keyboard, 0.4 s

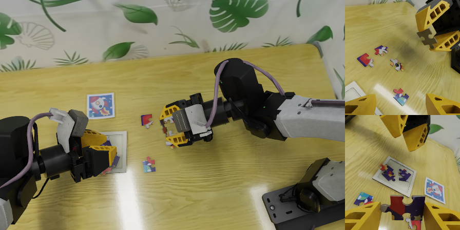R -10 618 239, -92 36 -16, -31 -40 86, 39. L -144 622 201, 81 40 43, 58 -49 -65, 47. Camera 753, 0 92 40, 100 0 0

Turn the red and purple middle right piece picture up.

R> d23 f22 w6 k26 e20 l19 x3 L> a26 f18 s2 k13 q4 j19
